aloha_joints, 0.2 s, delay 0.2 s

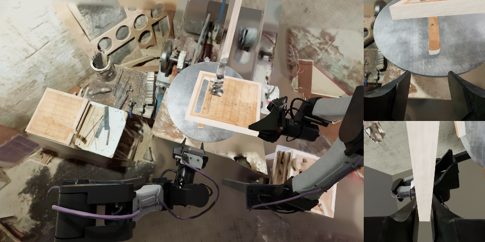R joints -19 123 48 -75 -83 -37, 218 -212 99, 23 97 -6, -39 4 -92, 15. L joints -87 113 36 45 -71 -30, 171 -27 45, 96 -23 -18, -24 -97 -1, 55. Camera 80 2 773, 22 2 -97, 2 -100 -1
[-1.524, 1.977, 0.632, 0.783, -1.232, -0.526, 0.64, -0.339, 2.154, 0.844, -1.304, -1.449, -0.646, 0.17]

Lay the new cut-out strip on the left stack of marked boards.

[-1.524, 1.977, 0.632, 0.783, -1.232, -0.526, 0.63, -0.333, 2.134, 0.859, -1.362, -1.473, -0.577, 0.00]
